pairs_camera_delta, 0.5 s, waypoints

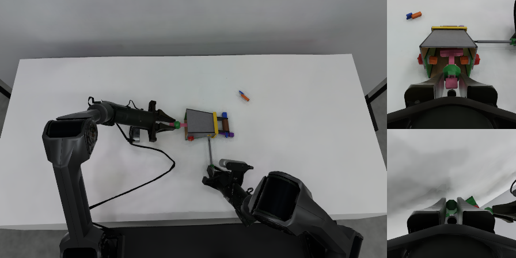R 66 138 939, -41 -39 82, -86 -13 -49, 15. L -79 -15 967, 84 16 52, 6 92 -39, 22. Camera 954, -2 -38 -93

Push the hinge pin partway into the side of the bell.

R: position x=+0 y=-1 z=+0 rotation rx=+0.2 ry=+0.0 rz=+0.8 grip=-15 | L: position x=+26 y=-2 z=+17 rotation rx=+1.2 ry=+0.9 rz=-0.4 grip=-22
